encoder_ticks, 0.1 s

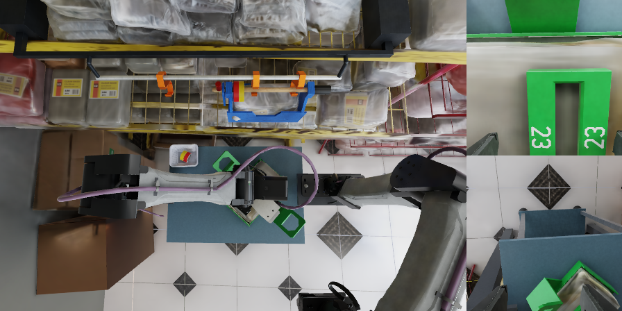R joints 150 85 88 -80 0 -29, -252 -166 235, -19 11 -98, 2 99 11, 43. L joints -91 106 67 -41 7 39, -26 -55 46, -13 -18 -98, -76 65 -2, 67. Camera 0 -4 775, 13 2 -99, 1 -100 -2
3753,3012,3048,1133,2049,1714,43,1014,3251,2813,1582,2127,2495,67

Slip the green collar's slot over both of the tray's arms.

3753,3012,3048,1133,2049,1714,44,1010,3261,2806,1583,2132,2488,66
